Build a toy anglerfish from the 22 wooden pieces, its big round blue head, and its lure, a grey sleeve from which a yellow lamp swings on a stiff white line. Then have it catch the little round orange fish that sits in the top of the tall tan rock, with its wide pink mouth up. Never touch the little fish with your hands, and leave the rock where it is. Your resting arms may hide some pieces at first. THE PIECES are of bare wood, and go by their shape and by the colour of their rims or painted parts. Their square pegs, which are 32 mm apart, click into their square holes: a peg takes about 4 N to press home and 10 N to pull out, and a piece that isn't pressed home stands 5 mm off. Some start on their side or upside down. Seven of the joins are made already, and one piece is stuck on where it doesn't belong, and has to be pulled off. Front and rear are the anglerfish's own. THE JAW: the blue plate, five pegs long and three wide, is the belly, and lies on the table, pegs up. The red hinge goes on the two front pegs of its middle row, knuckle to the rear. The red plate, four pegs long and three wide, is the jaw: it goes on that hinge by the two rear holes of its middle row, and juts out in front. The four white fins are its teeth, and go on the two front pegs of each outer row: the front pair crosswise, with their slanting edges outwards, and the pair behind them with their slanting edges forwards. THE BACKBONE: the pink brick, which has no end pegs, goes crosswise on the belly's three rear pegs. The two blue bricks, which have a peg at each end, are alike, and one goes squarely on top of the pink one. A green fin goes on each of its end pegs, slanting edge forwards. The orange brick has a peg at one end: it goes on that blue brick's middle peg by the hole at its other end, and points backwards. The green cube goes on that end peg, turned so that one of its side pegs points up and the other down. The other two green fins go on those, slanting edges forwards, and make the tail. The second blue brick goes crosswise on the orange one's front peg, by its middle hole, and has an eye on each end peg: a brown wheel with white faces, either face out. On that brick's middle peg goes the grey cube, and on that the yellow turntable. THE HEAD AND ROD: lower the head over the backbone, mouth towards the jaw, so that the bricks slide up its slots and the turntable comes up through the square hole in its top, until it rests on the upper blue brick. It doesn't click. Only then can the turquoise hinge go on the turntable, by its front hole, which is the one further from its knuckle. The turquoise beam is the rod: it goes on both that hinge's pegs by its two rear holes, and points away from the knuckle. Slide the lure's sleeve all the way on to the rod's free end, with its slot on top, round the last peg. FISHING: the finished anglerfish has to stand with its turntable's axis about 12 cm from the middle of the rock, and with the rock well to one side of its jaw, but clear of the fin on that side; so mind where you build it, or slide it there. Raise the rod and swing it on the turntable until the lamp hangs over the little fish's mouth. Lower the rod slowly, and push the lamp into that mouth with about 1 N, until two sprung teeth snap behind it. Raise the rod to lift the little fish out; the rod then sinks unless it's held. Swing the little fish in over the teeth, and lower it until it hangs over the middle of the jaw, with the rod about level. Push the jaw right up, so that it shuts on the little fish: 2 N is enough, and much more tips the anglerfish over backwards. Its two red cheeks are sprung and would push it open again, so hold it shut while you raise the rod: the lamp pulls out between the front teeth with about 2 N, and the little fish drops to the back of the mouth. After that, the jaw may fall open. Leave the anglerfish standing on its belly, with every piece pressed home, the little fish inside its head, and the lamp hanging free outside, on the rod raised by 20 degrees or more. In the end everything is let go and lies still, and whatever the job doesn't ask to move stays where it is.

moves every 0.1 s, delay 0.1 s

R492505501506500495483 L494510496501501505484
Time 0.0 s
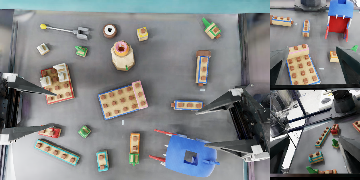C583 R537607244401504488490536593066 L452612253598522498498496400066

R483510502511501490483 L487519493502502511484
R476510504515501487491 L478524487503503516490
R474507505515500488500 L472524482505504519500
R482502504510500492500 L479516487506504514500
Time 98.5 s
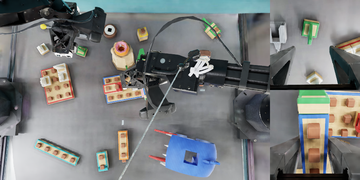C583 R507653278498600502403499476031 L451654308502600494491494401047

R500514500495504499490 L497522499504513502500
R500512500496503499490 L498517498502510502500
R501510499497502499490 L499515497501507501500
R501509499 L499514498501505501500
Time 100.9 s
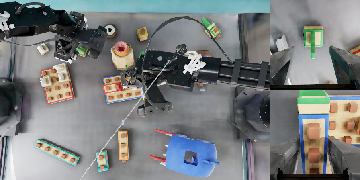C583 R507659278498600497402498481031 L450666309500600500470500405047

R501506500
R501504500
R501502500
hold
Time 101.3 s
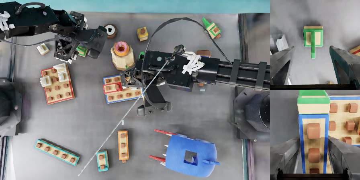C583 R507660278498600497402498481031 L450666309500600500470500405047

hold
R501502500
R501503500
R500503500
R501504500
R501503500
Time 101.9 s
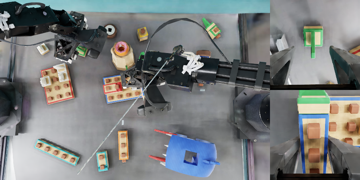C583 R507661278498600497402498481031 L450666309500600500470500405047

R500502500
R500502500
R500502500
R500503500
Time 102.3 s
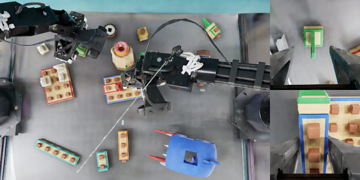C583 R508662278498600497402498481031 L450666309500600500470500405047

R500503500
R501503500
R500502499
hold
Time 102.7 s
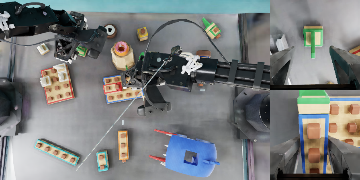C583 R507662278498600497402497481031 L450666309500600500470500405047

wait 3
R502505499
R504510499499500498490
R506516499499500497490
R508520498499500495490
